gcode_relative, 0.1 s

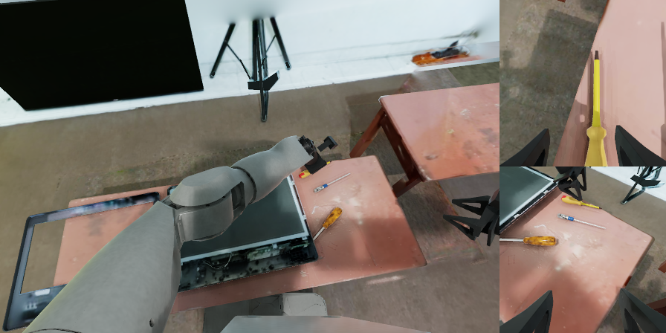R 374 -486 253, 56 58 -59, 72 -69 0, 55. L 639 -194 45, 24 -45 -86, -89 -46 -1, 54. Base. Camera 162 62 898, 47 0 -88, 0 -100 0

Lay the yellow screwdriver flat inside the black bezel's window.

T1 G91 G1 X0.0 Y0.0 Z0.0 A0.0 B0.0 C0.0 S55.4
T2 G91 G1 X0.9 Y-0.4 Z-1.9 A-0.1 B-0.2 C-0.1 S53.9
